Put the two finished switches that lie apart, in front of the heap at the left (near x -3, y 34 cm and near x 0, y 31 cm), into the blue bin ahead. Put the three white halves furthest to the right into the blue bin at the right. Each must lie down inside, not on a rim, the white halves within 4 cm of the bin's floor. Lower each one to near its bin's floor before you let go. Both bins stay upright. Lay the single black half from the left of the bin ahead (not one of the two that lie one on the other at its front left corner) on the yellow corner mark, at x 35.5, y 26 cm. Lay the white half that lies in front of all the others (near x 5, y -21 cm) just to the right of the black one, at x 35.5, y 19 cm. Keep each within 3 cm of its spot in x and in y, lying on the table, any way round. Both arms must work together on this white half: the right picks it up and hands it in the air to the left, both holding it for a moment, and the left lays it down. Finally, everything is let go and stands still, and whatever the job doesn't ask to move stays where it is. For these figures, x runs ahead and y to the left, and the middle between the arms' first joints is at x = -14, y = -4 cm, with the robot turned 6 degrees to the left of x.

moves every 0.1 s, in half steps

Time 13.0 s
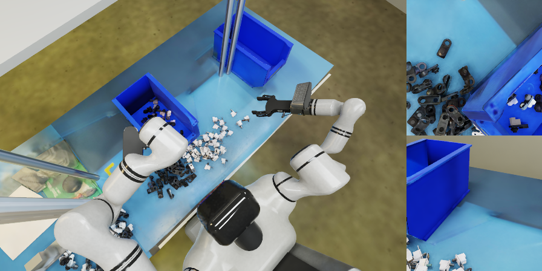C572 R557688348424556532538498593062e605670281 L471669297488596524494475597054e447605241

L506436410495470488500
L504442419494472489500
L504448427495476490500
L503470460498488496500
L496488489e496478486
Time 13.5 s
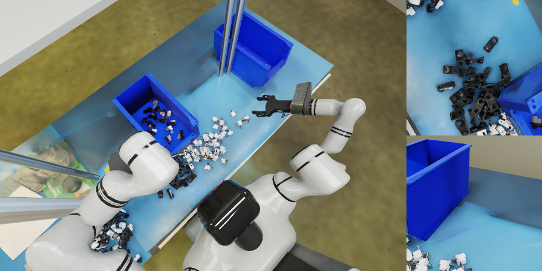C572 R557688348424556532538498593062e605670281 L473658281492598518475481595054e443599235

L497496500e499484492
L499494502
hold
hold
L494500500e495500496
L482506503501498498500e485502484
